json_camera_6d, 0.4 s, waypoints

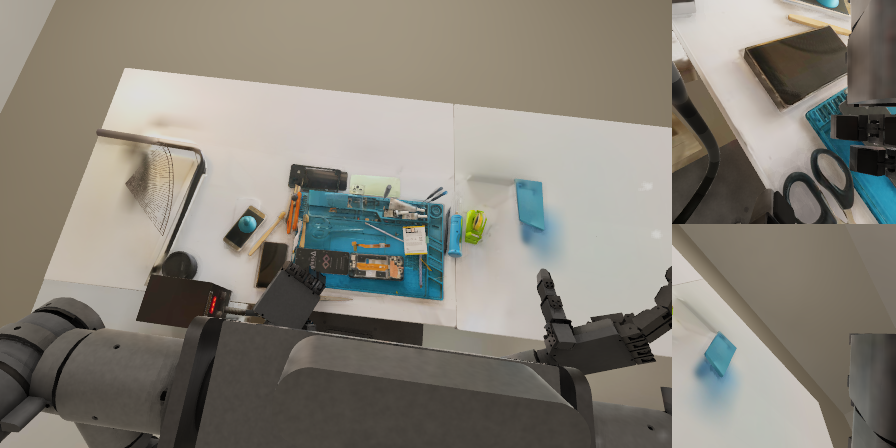R 518 127 722, 12 -77 63, -99 -11 5, 162, tips -100 4 163, -213 -171 120, -193 -197 119, -52 -80 42, -35 -102 40. L -106 213 987, -24 19 95, -10 -98 17, 60, tips -107 46 148, -137 120 142, -104 127 147, -47 84 40, -29 104 40. Camera 1035, 0 -30 -96
{"right": {"position": [0.518, 0.127, 0.722], "rotation": [-0.028, 0.629, 0.777, -0.992, -0.111, 0.053], "gripper": 0.162, "thumb": [-0.100, 0.004, 0.163], "index": [-0.213, -0.171, 0.120], "middle": [-0.193, -0.197, 0.119], "ring": [-0.052, -0.080, 0.042], "little": [-0.035, -0.102, 0.040]}, "left": {"position": [-0.106, 0.213, 0.987], "rotation": [-0.965, 0.050, -0.259, -0.097, -0.980, 0.171], "gripper": 0.060, "thumb": [-0.107, 0.046, 0.148], "index": [-0.137, 0.120, 0.142], "middle": [-0.104, 0.127, 0.147], "ring": [-0.047, 0.084, 0.040], "little": [-0.029, 0.104, 0.040]}}

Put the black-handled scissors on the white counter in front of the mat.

{"right": {"position": [0.518, 0.127, 0.722], "rotation": [-0.028, 0.629, 0.777, -0.992, -0.110, 0.053], "gripper": 0.162, "thumb": [-0.100, 0.004, 0.163], "index": [-0.213, -0.171, 0.120], "middle": [-0.192, -0.197, 0.120], "ring": [-0.052, -0.080, 0.041], "little": [-0.035, -0.102, 0.040]}, "left": {"position": [-0.107, 0.216, 0.987], "rotation": [-0.965, 0.046, -0.260, -0.093, -0.981, 0.171], "gripper": 0.058, "thumb": [-0.107, 0.046, 0.148], "index": [-0.137, 0.119, 0.142], "middle": [-0.104, 0.127, 0.147], "ring": [-0.047, 0.084, 0.039], "little": [-0.029, 0.104, 0.039]}}
